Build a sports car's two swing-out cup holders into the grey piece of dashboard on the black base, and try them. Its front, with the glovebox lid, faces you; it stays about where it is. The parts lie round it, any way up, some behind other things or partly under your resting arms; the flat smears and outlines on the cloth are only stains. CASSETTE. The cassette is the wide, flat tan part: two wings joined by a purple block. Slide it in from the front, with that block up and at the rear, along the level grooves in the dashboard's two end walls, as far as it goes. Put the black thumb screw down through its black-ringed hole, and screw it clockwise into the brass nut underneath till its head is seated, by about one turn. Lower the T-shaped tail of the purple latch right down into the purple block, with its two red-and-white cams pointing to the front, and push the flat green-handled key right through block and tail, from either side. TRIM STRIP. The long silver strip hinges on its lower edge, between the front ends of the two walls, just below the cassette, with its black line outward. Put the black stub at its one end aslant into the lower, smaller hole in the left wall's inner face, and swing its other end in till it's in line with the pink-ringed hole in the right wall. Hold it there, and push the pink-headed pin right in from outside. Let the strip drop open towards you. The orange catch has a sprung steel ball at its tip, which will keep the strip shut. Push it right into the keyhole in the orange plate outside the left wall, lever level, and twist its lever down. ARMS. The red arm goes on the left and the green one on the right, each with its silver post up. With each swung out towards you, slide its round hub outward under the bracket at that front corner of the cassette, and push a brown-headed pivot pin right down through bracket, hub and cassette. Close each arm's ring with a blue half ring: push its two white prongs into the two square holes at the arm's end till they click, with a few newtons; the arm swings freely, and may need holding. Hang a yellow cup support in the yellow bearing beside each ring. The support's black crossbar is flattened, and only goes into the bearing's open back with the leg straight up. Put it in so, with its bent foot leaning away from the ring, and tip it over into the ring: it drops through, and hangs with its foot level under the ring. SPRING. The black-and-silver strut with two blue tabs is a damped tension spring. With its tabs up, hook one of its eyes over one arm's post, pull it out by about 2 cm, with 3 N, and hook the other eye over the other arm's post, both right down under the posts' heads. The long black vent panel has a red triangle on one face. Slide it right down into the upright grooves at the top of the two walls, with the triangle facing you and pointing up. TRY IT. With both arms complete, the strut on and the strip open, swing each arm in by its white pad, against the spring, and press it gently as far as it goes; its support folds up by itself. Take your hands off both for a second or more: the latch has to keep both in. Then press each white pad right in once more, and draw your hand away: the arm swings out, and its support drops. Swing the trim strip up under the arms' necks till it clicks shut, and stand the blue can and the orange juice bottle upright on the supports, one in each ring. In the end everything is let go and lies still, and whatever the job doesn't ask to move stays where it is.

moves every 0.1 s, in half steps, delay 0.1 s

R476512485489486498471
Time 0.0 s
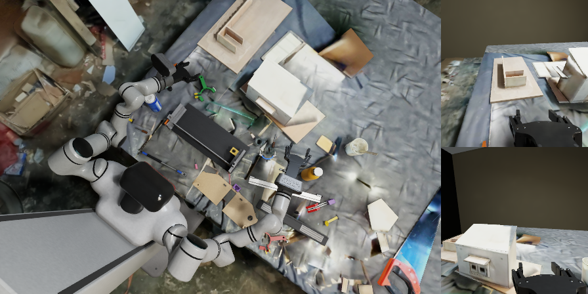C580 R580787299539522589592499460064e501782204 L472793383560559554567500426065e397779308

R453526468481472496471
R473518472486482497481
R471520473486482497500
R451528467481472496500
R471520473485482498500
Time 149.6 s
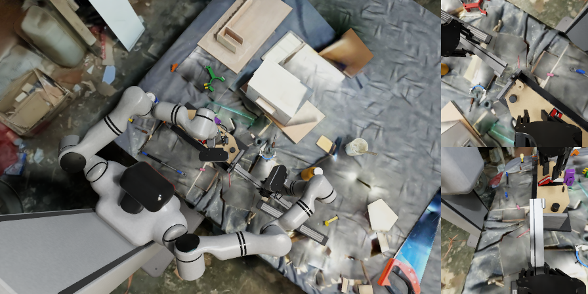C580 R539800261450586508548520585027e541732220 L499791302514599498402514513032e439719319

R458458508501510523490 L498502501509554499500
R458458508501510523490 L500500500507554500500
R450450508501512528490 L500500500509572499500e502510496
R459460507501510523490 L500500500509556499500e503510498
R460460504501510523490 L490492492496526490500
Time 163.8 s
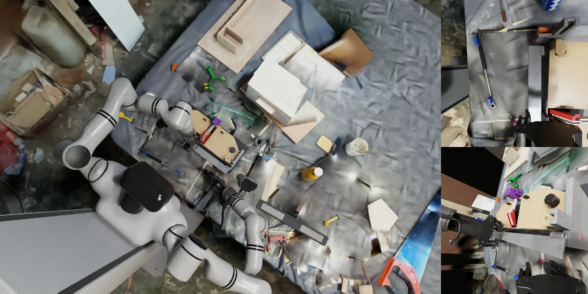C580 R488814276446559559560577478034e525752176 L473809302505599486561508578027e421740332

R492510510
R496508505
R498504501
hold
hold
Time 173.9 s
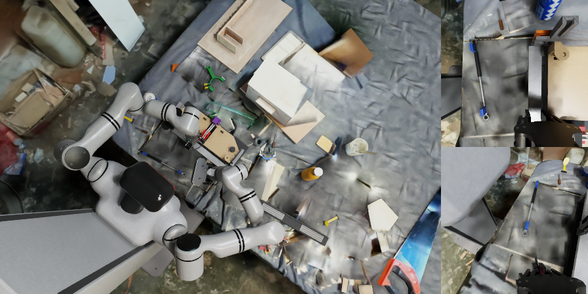C580 R483817273462592509521499598010e537743219 L472815306495600493560508579027e427740329

R563462450500524504491
R569482467500522504491
R555492482499518503491
R555502493499516503491
R563510502500514504491
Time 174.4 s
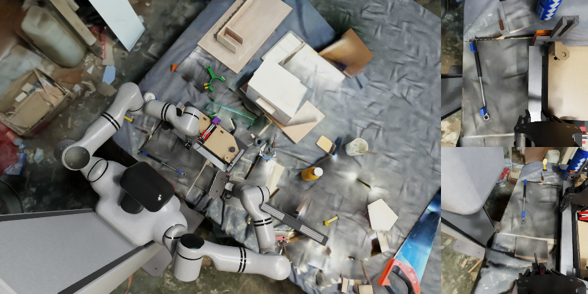C580 R498810264461591516537499593010e540736199 L471815306495600493560508579027e427740329

R573516503500516504491e493514478
R543508501500510504491e494514487
R539510501500510504491
R555512505500512504491
R568516506500516504491
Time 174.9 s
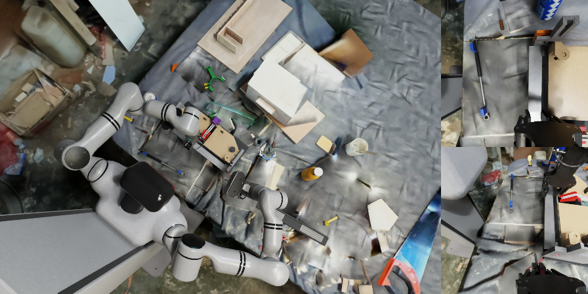C580 R513813265461589522547499588010e539738195 L471815306495600493560508579027e427740329

R542510506500510504491
R542510506500512504491
R550512511503512505491
R550512511503512505491
R523504509500508504491
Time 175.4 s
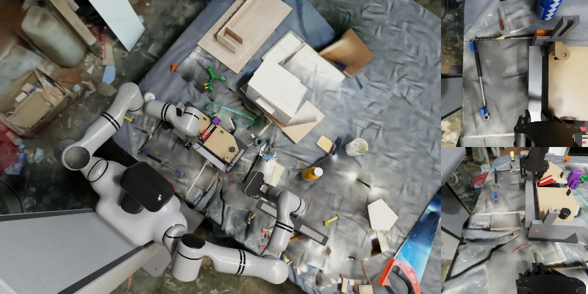C580 R528817267461588527556500583010e538740196 L471815306495600493560508579027e427740329

R491498513
R475496516501502502491
R474498514
R479500511501502502491
R484500508
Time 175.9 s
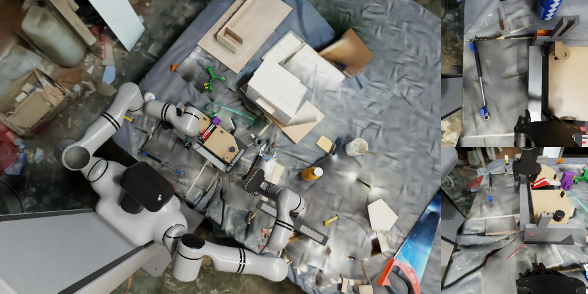C580 R526817270461587529559500581010e538741198 L471815306495600493560508579027e427740329

R485500507
R485500507500502500491
R485500507
R486500504
R489500502
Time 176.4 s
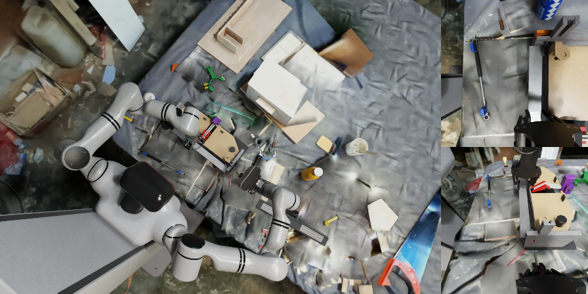C580 R523817272461587530560500580010e538742198 L471815306495600493560508579027e427740329

R496500500
hold
hold
hold
hold
L501498502
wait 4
L501498502501498497490
hold
hold
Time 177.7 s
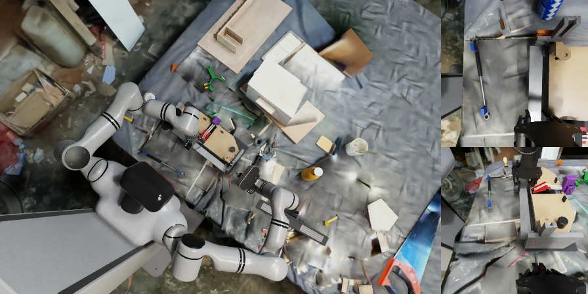C580 R522817272461587530560500580010e538742198 L471815306496600493560508580027e426740329

hold
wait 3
L502498503499500498490
L502496503
L502498503
hold
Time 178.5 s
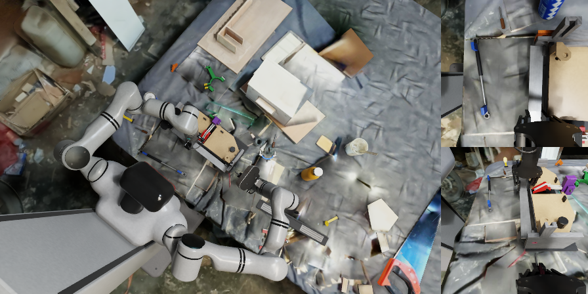C580 R522817272461587530560500580010e538742198 L471815306497600492559508580027e425740329

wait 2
R489496509501502502491
R481494515502502503491
R484496512
R488496510
R487496513501500502491
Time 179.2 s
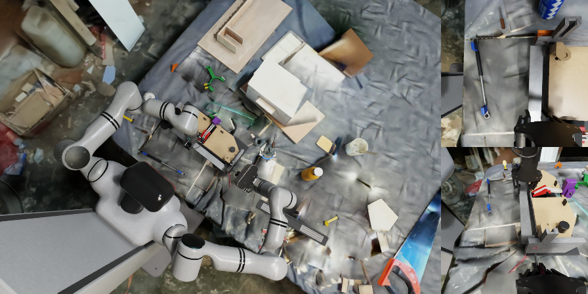C580 R519816274459586531561501579010e538743198 L471815306496600492559509580027e425740329

R492498510
R494500509
R492500510
R492498510
R489498509
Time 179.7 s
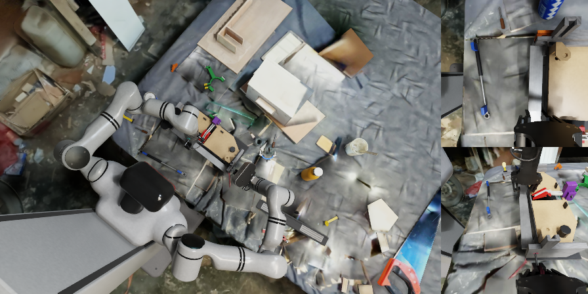C580 R517816276459586531562501579010e538743199 L471815306497600492560509580027e425740329

R488498510
R489500509
R490500506
hold
hold
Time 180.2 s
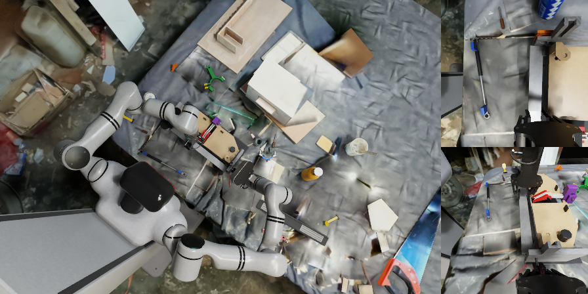C580 R515816277459586531561501579010e538743200 L471815306497600492560508580027e425740329

hold
R493500504
R489500509
R492500505
R492500505
R491500508
R492500505
